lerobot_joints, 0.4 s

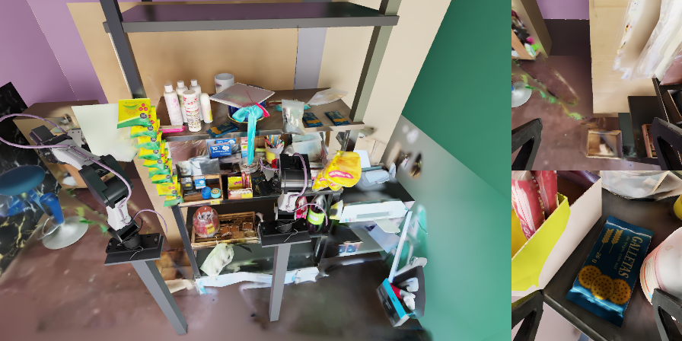R joints -8 67 12 3 -29 -30, 253 -264 435, 60 40 -69, 55 -84 -1, 89. L joints 50 67 68 -49 41 34, 273 470 692, 83 -2 -56, -1 -100 3, 90. Camera -606 -110 1281, 75 -10 -65, -13 -99 0
{"right_j1.pos": -8.0, "right_j2.pos": 67.0, "right_j3.pos": 12.1, "right_j4.pos": 3.4, "right_j5.pos": -28.8, "right_j6.pos": -30.4, "right_grip.pos": 99, "left_j1.pos": 50.4, "left_j2.pos": 67.2, "left_j3.pos": 68.5, "left_j4.pos": -49.2, "left_j5.pos": 40.7, "left_j6.pos": 33.7, "left_grip.pos": 100}

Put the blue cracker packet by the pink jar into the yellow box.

{"right_j1.pos": 1.2, "right_j2.pos": 70.1, "right_j3.pos": 9.7, "right_j4.pos": 10.0, "right_j5.pos": -12.9, "right_j6.pos": -14.5, "right_grip.pos": 93, "left_j1.pos": 50.4, "left_j2.pos": 67.2, "left_j3.pos": 68.5, "left_j4.pos": -49.2, "left_j5.pos": 40.7, "left_j6.pos": 33.7, "left_grip.pos": 100}
